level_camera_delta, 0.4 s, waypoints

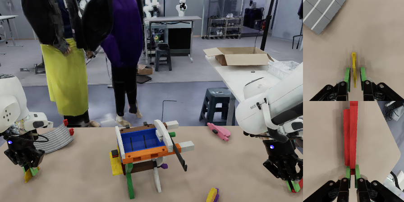R 424 545 506, 34 85 -39, 56 -52 -64, 11. L -425 544 590, 0 100 0, 98 0 -20, 21. Camera 567, -1 44 90, 100 2 0

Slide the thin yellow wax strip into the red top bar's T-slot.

R500500500500500500489 L500501501500501500479
